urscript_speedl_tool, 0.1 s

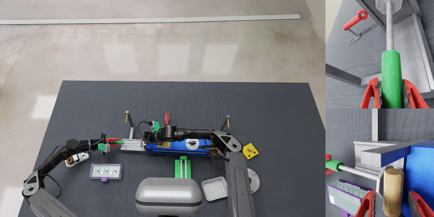R -115 1103 405, -53 82 20, 84 55 -3, 31. L -288 1145 414, 87 43 26, -6 60 -79, 18. Camera 1261, -2 88 48, 100 2 0

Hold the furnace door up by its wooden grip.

speedl(in_tool([-0.008, -0.003, 0.002, 0.00, 0.00, 0.00]), a=5) # right
rq_move(165) # right
speedl(in_tool([0.006, 0.005, -0.001, 0.00, 0.00, 0.00]), a=5) # left
rq_move(255) # left
